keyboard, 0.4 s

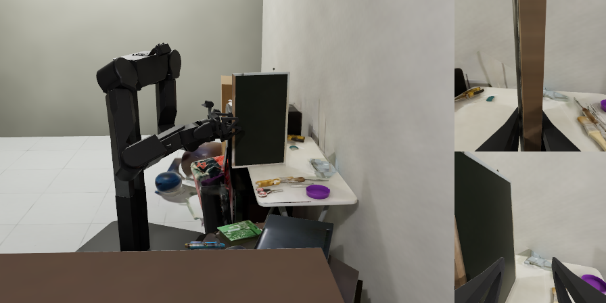R 24 495 1753, 90 -22 37, 38 1 -92, 54. L 49 581 1889, 97 -12 20, 20 -1 -98, 18. Camera 884, 0 34 94, 100 0 0

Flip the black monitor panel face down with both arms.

R> a9 r71 w48 k2 e5 j4 L> x18
